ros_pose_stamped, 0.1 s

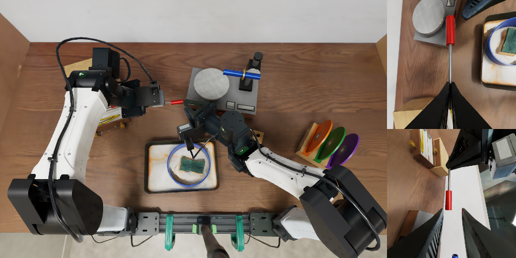R 350 57 195, 66 73 -17, 24 1 97, 33. L 362 182 185, 26 -40 -88, -97 -9 -24, 5. Camera 64 35 786, 34 0 -94, 0 -100 0
right_pose: {position: {x: 0.3498, y: 0.0573, z: 0.1950}, orientation: {x: 0.336, y: 0.688, z: 0.617, w: 0.181}}
right_gripper: {position: 0.0327}
left_pose: {position: {x: 0.3618, y: 0.1815, z: 0.1851}, orientation: {x: 0.699, y: -0.671, z: 0.240, w: 0.058}}
left_gripper: {position: 0.0048}

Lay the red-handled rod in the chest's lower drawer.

right_pose: {position: {x: 0.3400, y: 0.0418, z: 0.1915}, orientation: {x: 0.344, y: 0.691, z: 0.609, w: 0.182}}
right_gripper: {position: 0.0355}
left_pose: {position: {x: 0.3637, y: 0.1923, z: 0.1879}, orientation: {x: 0.690, y: -0.679, z: 0.245, w: 0.051}}
left_gripper: {position: 0.0000}
